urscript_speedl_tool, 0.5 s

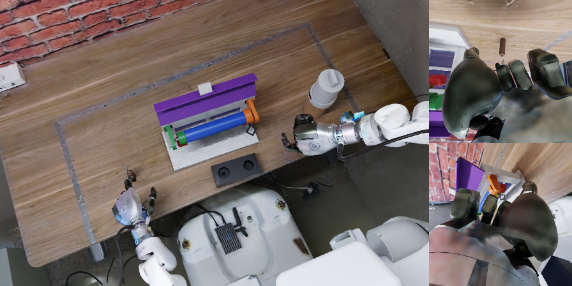R 240 1078 379, -16 88 44, 94 0 34, 59, tips 37 -127 244, 38 -199 244, 32 -140 150, 53 -143 142, 67 -149 120. L -227 1247 242, 19 76 62, -89 -13 43, 54, tips -12 135 241, -11 201 239, 4 149 142, 22 153 132, 41 163 118. Camera 1357, 0 95 30, 100 0 0

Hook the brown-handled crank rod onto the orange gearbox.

speedl(in_tool([0.000, 0.000, 0.000, 0.00, 0.00, 0.00]), a=5) # right
rq_move(89) # right
set_thumb([0.000, 0.000, 0.000]) # right
set_index([0.000, 0.000, 0.000]) # right
set_middle([0.000, 0.000, 0.000]) # right
set_ring([0.000, 0.000, 0.000]) # right
set_little([0.000, 0.000, 0.000]) # right
speedl(in_tool([0.039, 0.065, 0.035, 0.00, -0.17, -0.23]), a=5) # left
rq_move(114) # left
set_thumb([0.000, 0.000, 0.000]) # left
set_index([0.000, 0.000, 0.000]) # left
set_middle([0.000, 0.000, 0.000]) # left
set_ring([0.000, 0.000, 0.000]) # left
set_little([0.000, 0.000, 0.000]) # left
